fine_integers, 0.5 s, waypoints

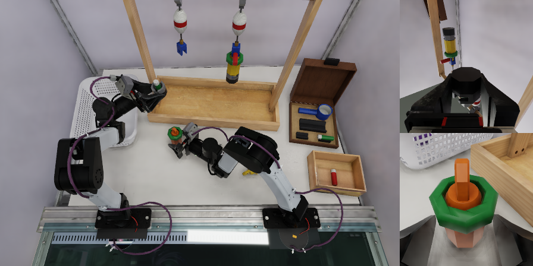R 315 125 44, 58 82 0, 82 -58 -1, 74. L 389 169 261, 51 -84 20, 85 52 1, 46. Camera -180 3 948, 50 2 -87, 0 -100 -2
31512,12540,4354,-16450,-8364,-16414,7372,38946,16933,26135,7019,12316,-8450,4597

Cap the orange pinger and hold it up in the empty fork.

31517,12547,4415,-16426,-8353,-16432,3416,38946,16934,26136,7019,12316,-8450,3220
